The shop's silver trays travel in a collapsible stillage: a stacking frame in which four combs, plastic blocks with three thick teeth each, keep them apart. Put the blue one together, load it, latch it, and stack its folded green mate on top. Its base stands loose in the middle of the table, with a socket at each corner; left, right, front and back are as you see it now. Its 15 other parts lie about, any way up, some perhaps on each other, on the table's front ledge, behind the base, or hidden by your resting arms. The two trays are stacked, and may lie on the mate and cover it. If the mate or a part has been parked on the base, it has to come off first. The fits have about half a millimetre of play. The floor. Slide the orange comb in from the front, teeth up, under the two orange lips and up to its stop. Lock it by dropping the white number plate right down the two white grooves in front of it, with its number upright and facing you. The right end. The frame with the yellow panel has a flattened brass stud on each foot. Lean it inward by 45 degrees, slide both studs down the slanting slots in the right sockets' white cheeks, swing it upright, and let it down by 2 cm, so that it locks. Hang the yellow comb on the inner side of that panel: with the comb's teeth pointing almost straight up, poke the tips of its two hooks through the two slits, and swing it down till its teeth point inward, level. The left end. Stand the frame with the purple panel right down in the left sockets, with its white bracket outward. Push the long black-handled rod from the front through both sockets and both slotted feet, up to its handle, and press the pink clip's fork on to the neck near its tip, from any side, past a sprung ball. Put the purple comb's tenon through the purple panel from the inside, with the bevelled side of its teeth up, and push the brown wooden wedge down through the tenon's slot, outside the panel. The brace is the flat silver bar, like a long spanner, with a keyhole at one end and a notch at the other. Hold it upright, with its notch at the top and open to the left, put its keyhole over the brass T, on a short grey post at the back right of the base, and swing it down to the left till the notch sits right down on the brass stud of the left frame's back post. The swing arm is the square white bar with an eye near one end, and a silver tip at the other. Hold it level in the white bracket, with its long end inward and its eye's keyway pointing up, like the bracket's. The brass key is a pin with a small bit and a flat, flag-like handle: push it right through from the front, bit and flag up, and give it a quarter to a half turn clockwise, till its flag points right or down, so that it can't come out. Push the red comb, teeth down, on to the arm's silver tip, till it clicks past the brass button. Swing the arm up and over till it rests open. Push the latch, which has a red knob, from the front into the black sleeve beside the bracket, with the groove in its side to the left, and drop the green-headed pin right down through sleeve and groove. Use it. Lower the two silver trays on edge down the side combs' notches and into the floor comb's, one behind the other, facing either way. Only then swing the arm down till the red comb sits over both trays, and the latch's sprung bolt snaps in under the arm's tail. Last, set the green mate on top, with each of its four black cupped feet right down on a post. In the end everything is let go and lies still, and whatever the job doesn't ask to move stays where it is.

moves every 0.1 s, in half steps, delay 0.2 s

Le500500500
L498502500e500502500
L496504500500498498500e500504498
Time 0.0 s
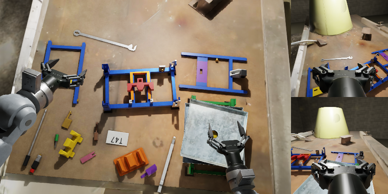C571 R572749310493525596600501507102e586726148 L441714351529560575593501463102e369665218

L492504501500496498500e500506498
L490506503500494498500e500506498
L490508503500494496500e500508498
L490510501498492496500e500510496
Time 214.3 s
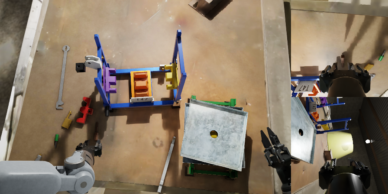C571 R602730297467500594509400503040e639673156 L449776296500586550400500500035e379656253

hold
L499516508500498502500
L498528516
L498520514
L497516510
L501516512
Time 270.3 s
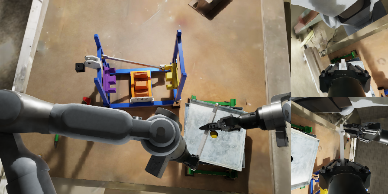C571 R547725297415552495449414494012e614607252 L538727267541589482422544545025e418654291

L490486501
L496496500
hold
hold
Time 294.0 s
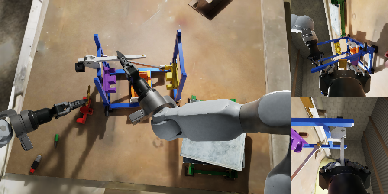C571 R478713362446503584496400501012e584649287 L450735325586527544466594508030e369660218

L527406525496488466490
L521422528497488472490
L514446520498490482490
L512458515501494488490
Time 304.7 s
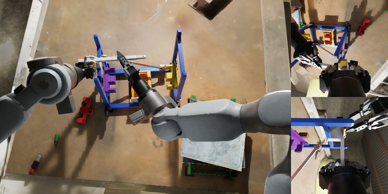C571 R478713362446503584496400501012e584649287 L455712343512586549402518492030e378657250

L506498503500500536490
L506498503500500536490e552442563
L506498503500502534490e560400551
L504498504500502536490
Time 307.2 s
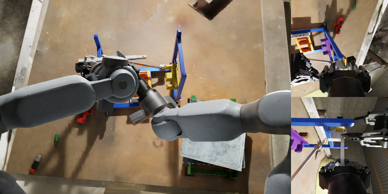C571 R478713362446503584496400501012e584649287 L457712344466582547407465494048e402629274

L503488494
L508476485
L518460480e516448484
L519454474e522438479
L514460482
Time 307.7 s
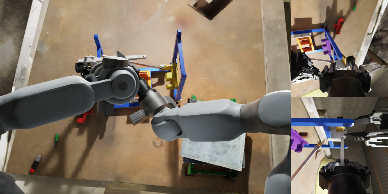C571 R478713362446503584496400501012e584649287 L458709341467582547406466493049e403627273

L509476487
L503490492e511472489
L502496498e509476489
hold
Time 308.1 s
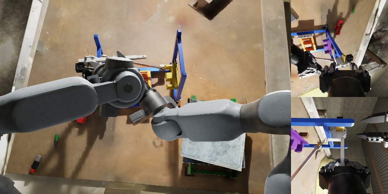C571 R478713362446503584496400501012e584649287 L460702338466582547406465493049e405619270

hold
hold
hold
R500502502498500500520
R500502502498500500520
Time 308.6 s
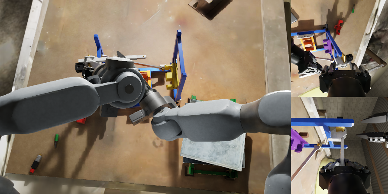C571 R478713362446503584496400501012e584649287 L460702338466582547406465493049e407616269

R498496502502500500516
R496484502
R496482504
R498482504
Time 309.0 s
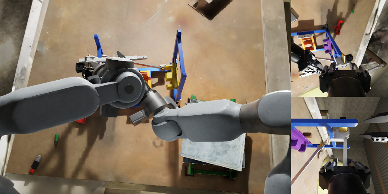C571 R479716361446506584495400503031e584649287 L460702338466582547406465493049e407616269

R498482504
R505482491
R514480478
R524482465
R529480456
R522480465
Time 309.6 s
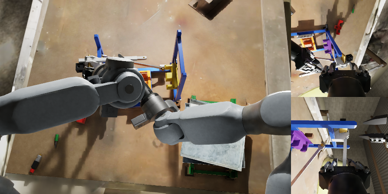C571 R481716358446505584494400503031e586649287 L460702338466582547406465493049e407616269

R513480476
R507480493e500480496
R502482502e494482499
R496480504
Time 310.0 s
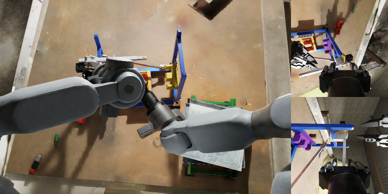C571 R485716351447506584495400503031e591648286 L460702338466582547406465493049e407616269

R496480504
R496480504
R496480504
R496484502
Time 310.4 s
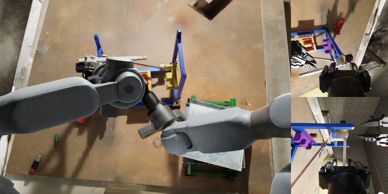C571 R486715351447505584494400503031e590647286 L460702338466582547406465493049e407616269

R498490502
R498494502
R500496502
R500496502
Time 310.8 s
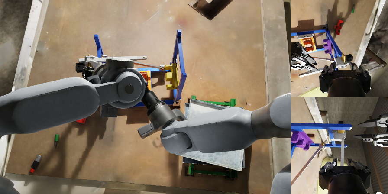C571 R485714351446504584495400502031e590646286 L460702338466582547406465493049e406616268

R500496502
R500496502
R500496502
R500496502
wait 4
L485494494502502496505
L468488486505504489505
L451488479508504485500e422508420
L449494474510506485500e419516407
L447522476510504485500
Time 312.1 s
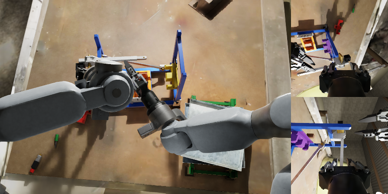C571 R485713351446504584495400501031e590646286 L456701336472582549405471494053e398619263

L451550477508502485500
L460570483506500485500e441572444
L469576490509498487500e454566453
L463594494509498487500
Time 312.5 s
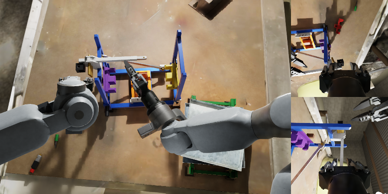C571 R485713351446503584495400501031e590646286 L445706333482580557402482494053e383630247

L463610496509498487500
L459622493509500489500
L457624493511504491500
L450628486509508493500
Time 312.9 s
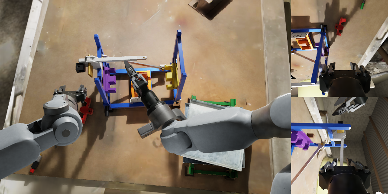C571 R485713351446503584495400501031e590646286 L438725334489576564401491492053e374647236

L444626484512512497500
L443622474512514499500
L444616468510514501500
L457604463512512499500e502514449
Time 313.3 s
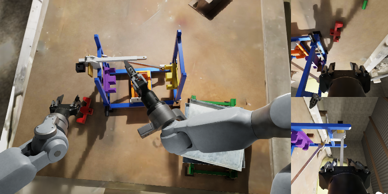C571 R485713351446503584495400501031e590646286 L429749333498569573400496502053e370666219

L467594460514510498500e500494480
L488586445512512499500
L503578435512514497500
L518564433511510495500
